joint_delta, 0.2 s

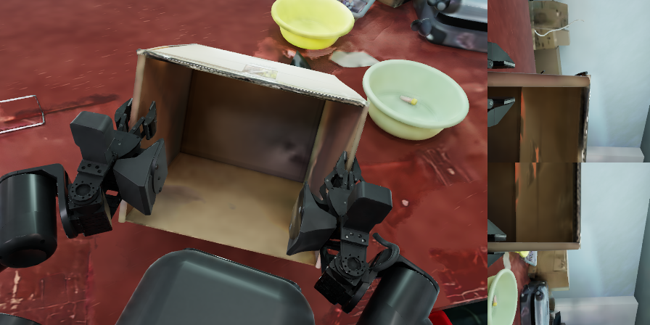R joints -25 -42 31 -144 -63 30 -64, 486 -119 394, 99 8 7, 9 -99 -7, 5. L joints -5 55 4 -151 76 35 61, 465 259 411, 99 9 6, 9 -100 -1, 30. Camera -14 -24 910, 64 11 -76, 27 -96 9

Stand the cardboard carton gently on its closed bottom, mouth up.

R500500500500500500500495 L513500498493487499499501
